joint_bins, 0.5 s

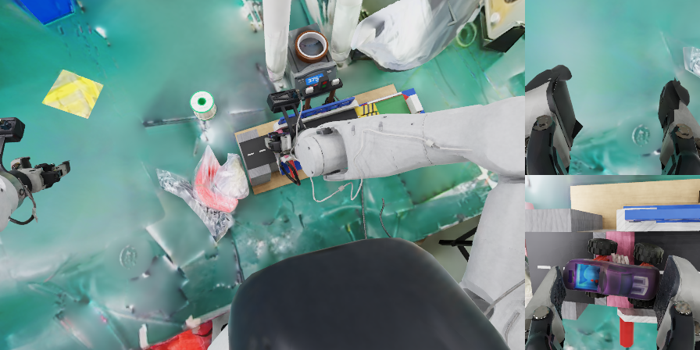R joints 32 -67 -54 -107 73 29 -9, 468 -96 157, 49 21 -85, 7 -98 -20, 78. L joints -57 -18 62 -98 -15 5 -43, 488 421 283, 49 -9 -87, -17 -99 1, 66. Camera 193 25 1044, 21 -5 -98, -25 -97 0

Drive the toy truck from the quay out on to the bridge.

134 155 113 127 103 106 144 163 128 128 128 128 128 128 128 140
